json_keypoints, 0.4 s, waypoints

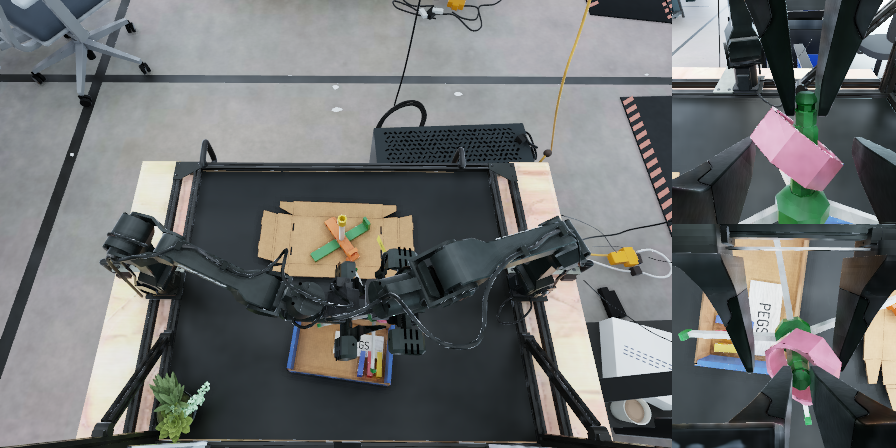R -114 -81 245, 0 31 -95, 100 0 0, 10. L -114 -67 212, 0 -95 -31, -100 0 0, 53. Camera -294 19 1025, 42 0 -91, 1 -100 0
{"right": {"points": [-113.7, -117.5, 359.3, -128.5, -80.7, 245.1, -98.6, -80.6, 245.2]}, "left": {"points": [-114.5, 47.6, 249.5, -150.6, -66.6, 212.3, -77.7, -66.4, 212.4]}}

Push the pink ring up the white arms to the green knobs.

{"right": {"points": [-113.9, -116.0, 360.2, -123.7, -80.5, 245.5, -103.7, -80.5, 245.6]}, "left": {"points": [-115.0, 47.7, 248.3, -157.0, -66.5, 210.4, -71.2, -65.9, 210.5]}}
